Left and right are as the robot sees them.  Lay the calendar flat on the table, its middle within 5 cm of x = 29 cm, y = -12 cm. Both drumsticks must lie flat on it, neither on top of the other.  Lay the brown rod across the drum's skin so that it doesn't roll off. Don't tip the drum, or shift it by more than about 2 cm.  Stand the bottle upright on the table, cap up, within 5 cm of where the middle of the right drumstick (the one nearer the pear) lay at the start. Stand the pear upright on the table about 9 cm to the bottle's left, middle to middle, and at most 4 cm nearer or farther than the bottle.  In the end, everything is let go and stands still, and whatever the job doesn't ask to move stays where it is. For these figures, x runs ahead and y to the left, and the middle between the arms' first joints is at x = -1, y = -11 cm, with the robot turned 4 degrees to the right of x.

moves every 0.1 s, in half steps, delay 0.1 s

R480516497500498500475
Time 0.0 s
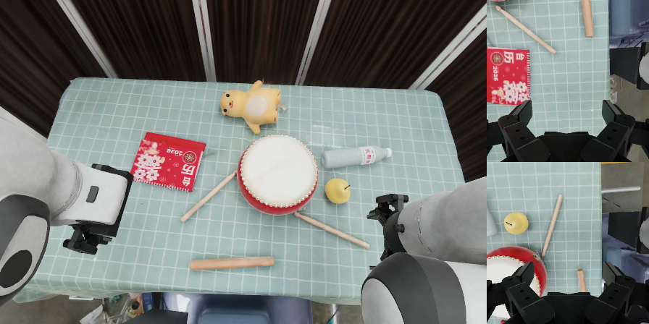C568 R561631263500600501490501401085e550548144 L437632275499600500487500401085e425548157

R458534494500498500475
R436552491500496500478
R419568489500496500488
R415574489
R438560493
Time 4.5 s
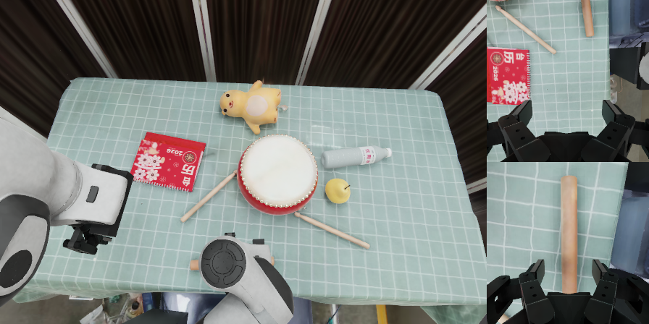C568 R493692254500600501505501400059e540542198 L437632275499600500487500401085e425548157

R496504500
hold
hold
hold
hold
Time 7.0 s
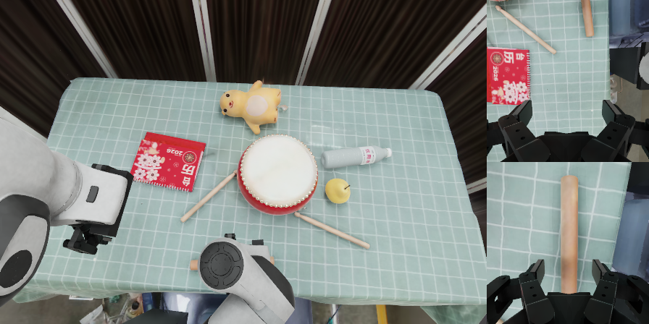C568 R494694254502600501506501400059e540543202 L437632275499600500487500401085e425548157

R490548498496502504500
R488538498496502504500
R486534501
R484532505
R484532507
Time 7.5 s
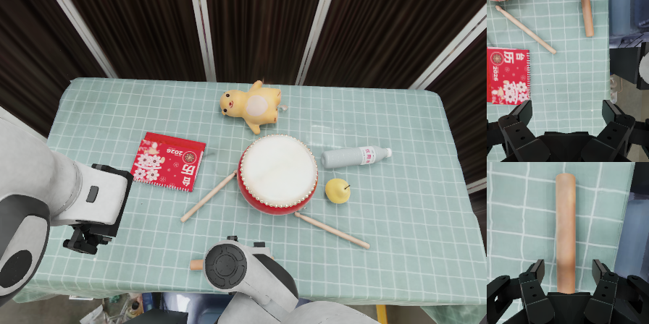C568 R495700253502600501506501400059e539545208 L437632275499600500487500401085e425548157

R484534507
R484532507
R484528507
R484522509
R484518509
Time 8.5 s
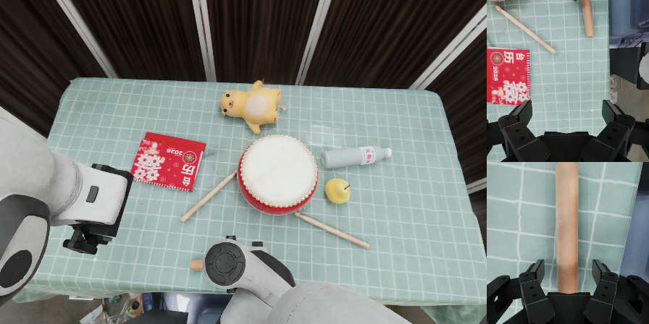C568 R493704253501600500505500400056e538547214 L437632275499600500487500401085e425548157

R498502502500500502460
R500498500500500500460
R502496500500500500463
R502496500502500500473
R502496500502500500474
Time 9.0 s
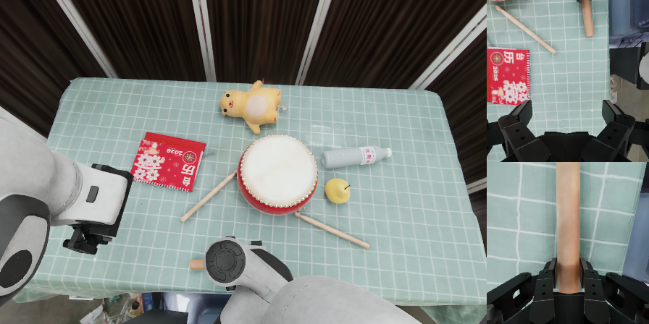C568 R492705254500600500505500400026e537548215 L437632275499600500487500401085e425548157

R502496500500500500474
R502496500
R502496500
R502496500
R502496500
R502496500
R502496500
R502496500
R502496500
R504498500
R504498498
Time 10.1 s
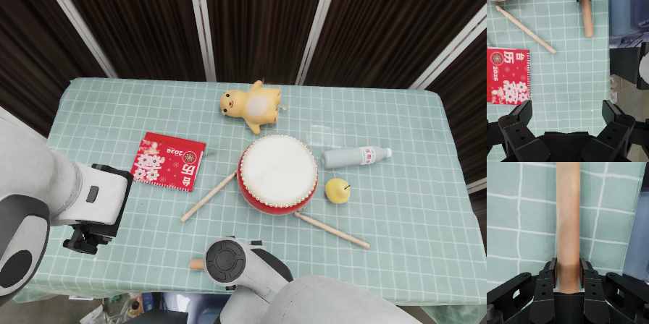C568 R492705254499600500504500400026e537548215 L437632275499600500487500401085e425548157

R504500498
R504500496
R504500496
R504500496
R504500498
hold
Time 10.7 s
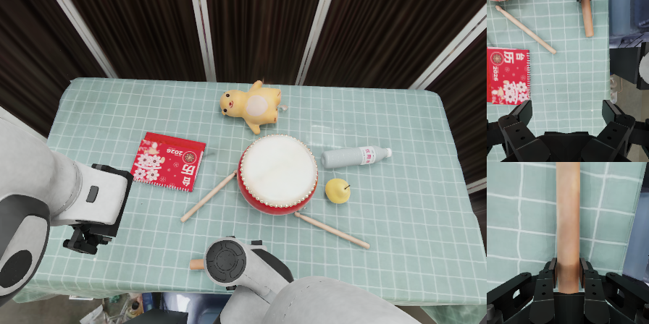C568 R492705254500600500505500400026e538547214 L437632275499600500487500401085e425548157

R502472500
R502446500
R502404504
R508370508
R519352521506496496490
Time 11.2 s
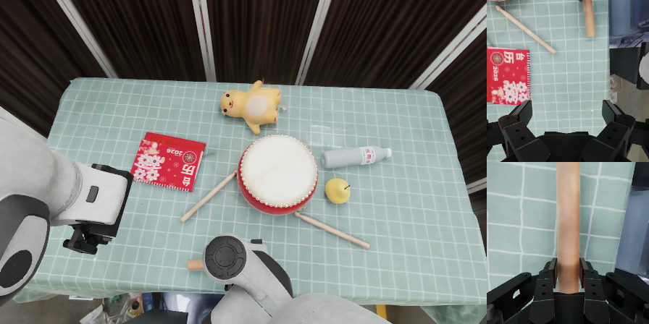C568 R491698253498600497504497400026e539545207 L437632275499600500487500401085e425548157

R529344533508496496490
R542356558508498496490
R547370578506498498490
R548402592
R544432596
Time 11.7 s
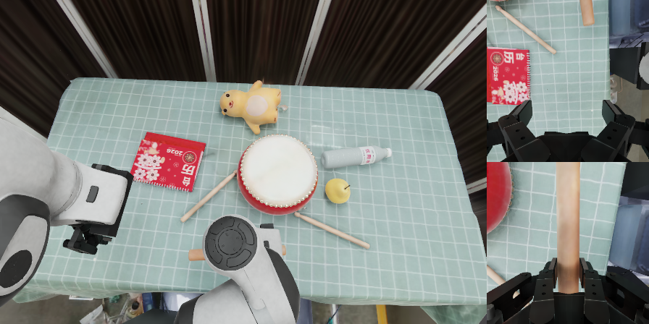C568 R497673261501600501505501400026e542539180 L437632275499600500487500401085e425548157

R540454594
R525476569
R523484573
R525488579
R532486593
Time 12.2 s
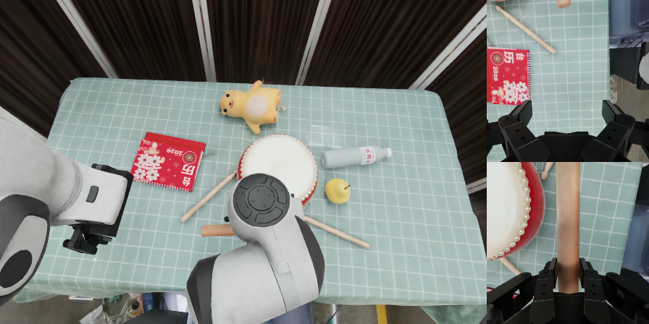C568 R505664274500600502505502400026e544539179 L437632275499600500487500401085e425548157

R523492577
R525492583
R528492587
R534488597
R527492581
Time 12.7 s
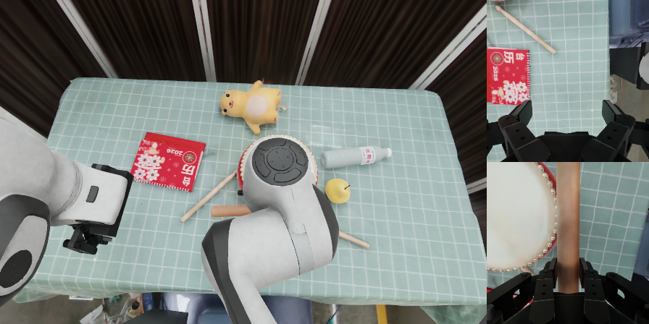C568 R511661285500600502505502400026e545539186 L437632275499600500487500401085e425548157

R529492585
R532492591
R538490601
R529496585
R534504589
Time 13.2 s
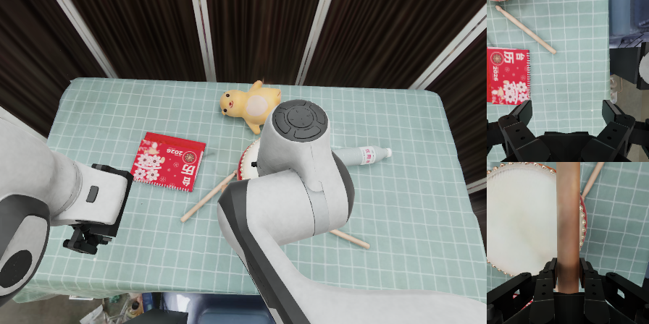C568 R517657297499600502505502400026e547540194 L437632275499600500487500401085e425548157

R536512593
R540514600
R533516585
R529534573
R523546561
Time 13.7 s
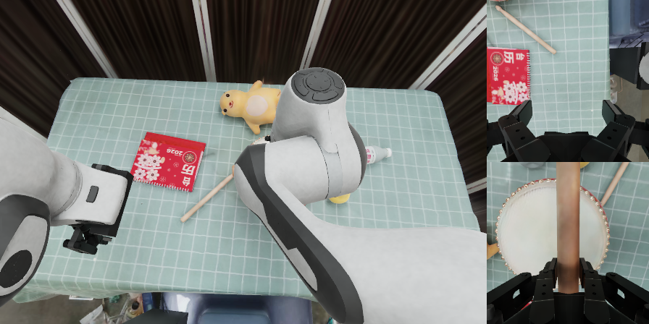C568 R524657310499600501505501400026e549542205 L437632275499600500487500401085e425548157

R518552553
R514544547
R510542542
R508540538
R505534536
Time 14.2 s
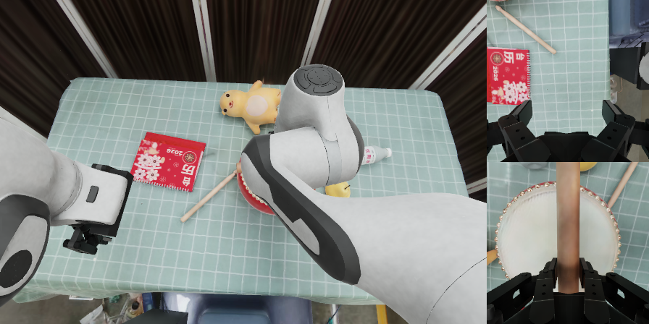C568 R525663313499600498506498400026e550545211 L437632275499600500487500401085e425548157

R505532534
R505532534
R507530532
R507532532
R507534532
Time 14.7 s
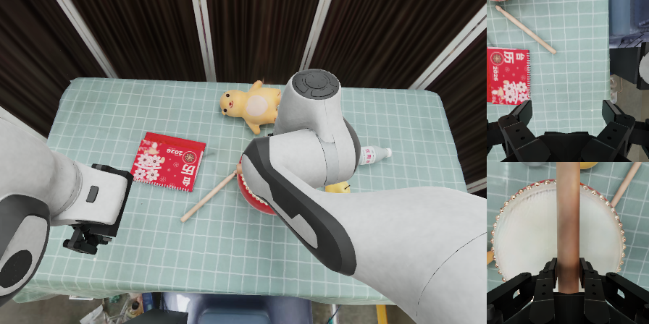C568 R525666313499600498506498400026e551546213 L437632275499600500487500401085e425548157

R505532530506502498490
R505528530506502498490
R505522528504502498490
R505520526504502496490
R507516526504502496490
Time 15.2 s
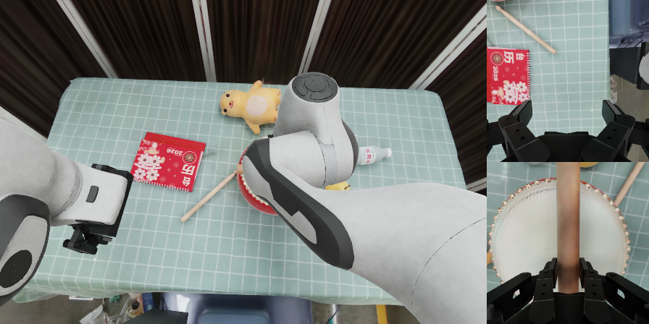C568 R525668314499600498506498400026e551546215 L437632275499600500487500401085e425548157

R505516526506502496490
R503514524
R499512518502502500526
R496506512500502500526
R498502506500502500526
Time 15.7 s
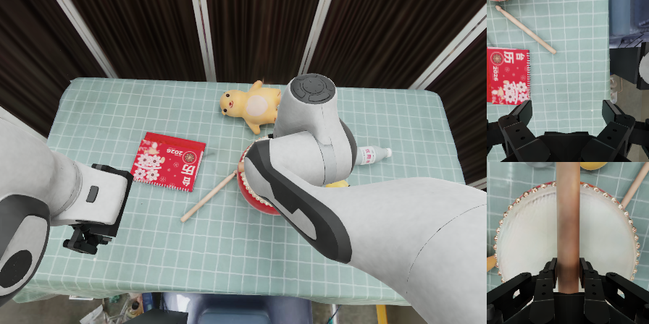C568 R526670316500600500506500400030e551547217 L437632275499600500487500401085e425548157

R500498502500502500518
R500498498500500500509
R502498496
R502498496
R502498496
R502498496
R502498496
R502498496
R502498496
R502498496
R502498496
R502498496
R502498496
R502498496
R502498496
R502498496
R502498496
R502498496
R502500494
R500500494
R500500496
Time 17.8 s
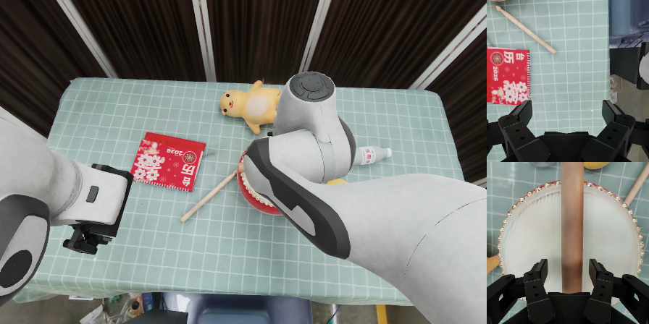C568 R526670317500600500506500400052e551548218 L437632275499600500487500401085e425548157

hold
hold
hold
R492478498500492500500
R486456497500482500500
R460444490500472500493
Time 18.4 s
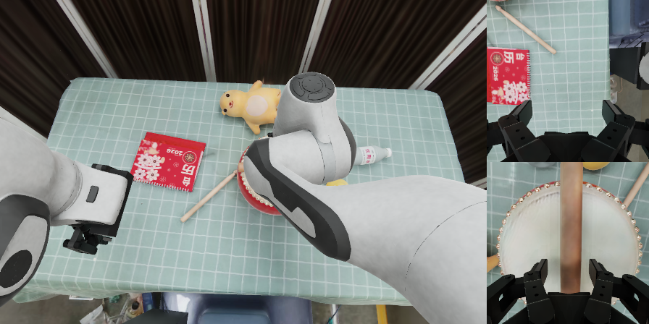C568 R526669317500600500509500400052e551547216 L437632275499600500487500401085e425548157

R435438483498466500493
R429448483498468502495
R417464481498468502500
R411476484498468502500
R407486482498468502500
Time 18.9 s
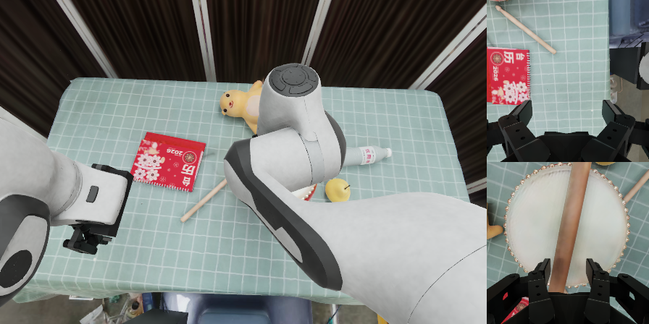C568 R515660313501600501529501404045e548545211 L437632275499600500487500401085e425548157

R401492482498468502500
R399494482498468502500
R397496484498470500500
R426496493498478500500
R426502495498478500500
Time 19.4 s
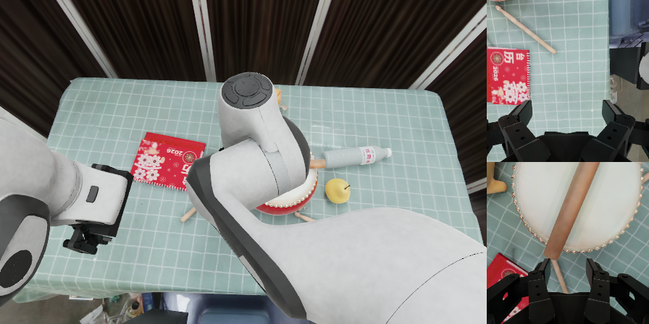C568 R499659308500600501546501411045e545545210 L437632275499600500487500401085e425548157

R424510497498476500500
R412516496496472498500
R404534494496472498500
R404550496496472500500
R408562498498474500500
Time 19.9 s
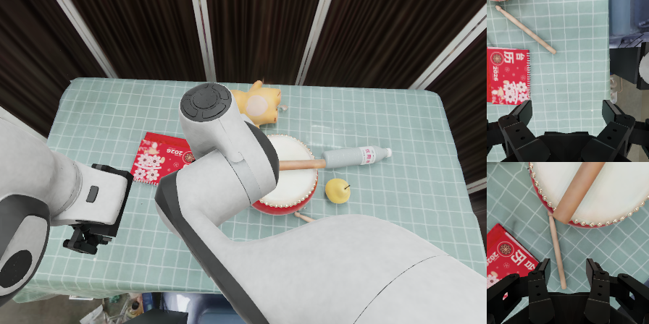C568 R485660303500600501559500419045e543546212 L437632275499600500487500401085e425548157

R424580507498478500500
R435592515500482502500
R443602518500488504500
R455608524502494504500
R465604525
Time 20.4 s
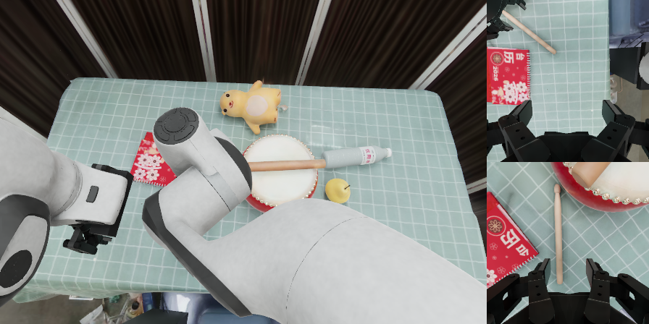C568 R476673299502600499570498428045e540550220 L437632275499600500487500401085e425548157

R471594527
R475580525
R475560525
R475550525
R477542525
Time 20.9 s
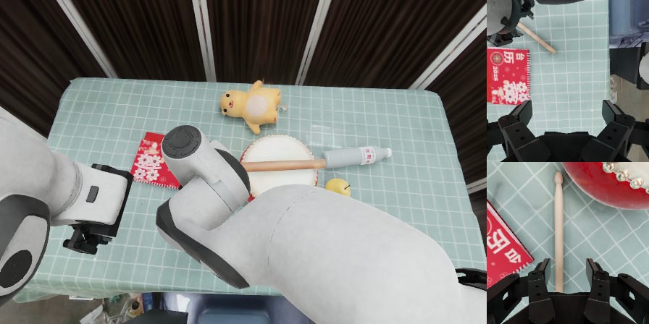C568 R475687299502600498571498429045e538556228 L437632275499600500487500401085e425548157

R477540525
R477538523
R477538523
R477538523
R479536523
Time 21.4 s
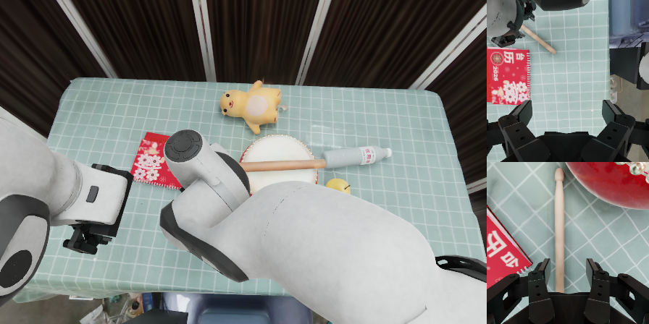C568 R475691300502600498571498429045e537558231 L437632275499600500487500401085e425548157

R479534521
R479528521
R479522521
R479518521
R479516523
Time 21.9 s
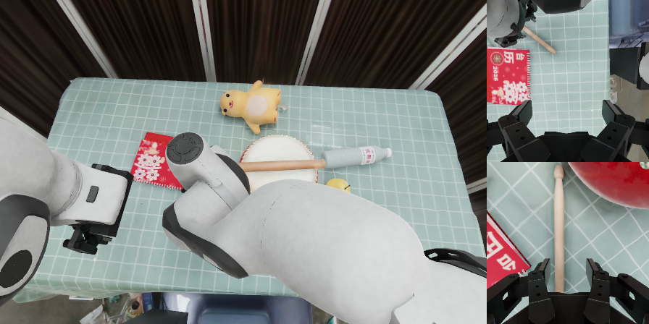C568 R474694300501600498571498429045e536559232 L437632275499600500487500401085e425548157

R481516519
R487514513
R492508506
R498502502
hold
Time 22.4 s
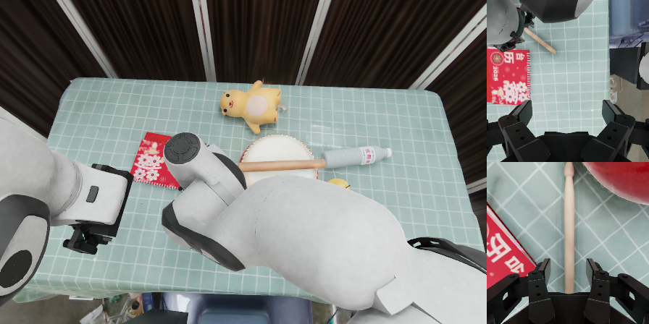C568 R472696303500600500570500428045e535562235 L437632275499600500487500401085e425548157

R502494500
R504494498
R504494498
R504496496
R504496496
R504496496
R504496496
R504496496
R504496496
R504496496
R504498496
R504498494
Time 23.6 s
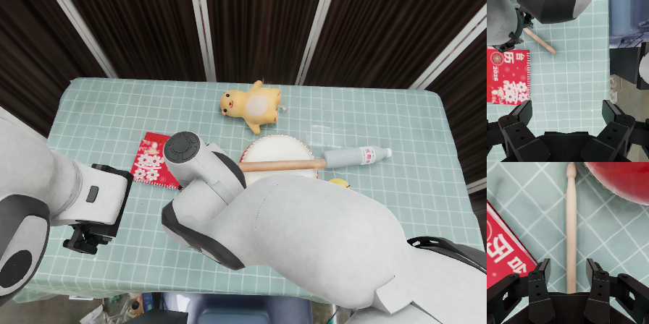C568 R471696303500600500569500428045e535562235 L437632275499600500487500401085e425548157

R504500494
R504500496
hold
hold
hold
